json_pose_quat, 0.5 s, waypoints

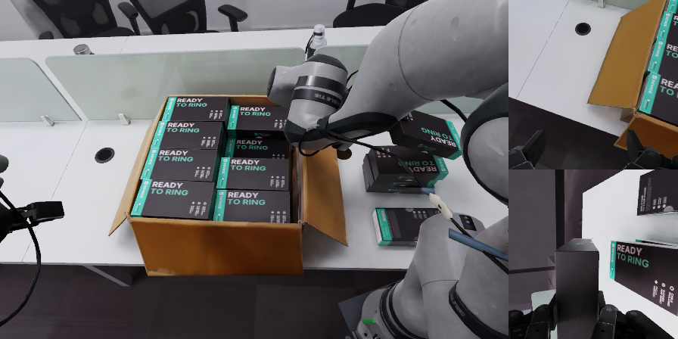R 386 -468 283, -29 -86 -42, 14 40 -91, 41. L 351 351 377, 47 -1 -88, -2 -100 0, 89. Camera 1 2 859, 54 -12 -83, -31 -95 -6
{"right": {"position": [0.386, -0.468, 0.283], "rotation": [0.086, -0.137, -0.833, 0.529], "gripper": 0.041}, "left": {"position": [0.351, 0.351, 0.377], "rotation": [0.001, 0.971, -0.011, 0.240], "gripper": 0.089}}

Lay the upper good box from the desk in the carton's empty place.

{"right": {"position": [0.399, -0.437, 0.362], "rotation": [0.186, -0.368, -0.815, 0.408], "gripper": 0.001}}
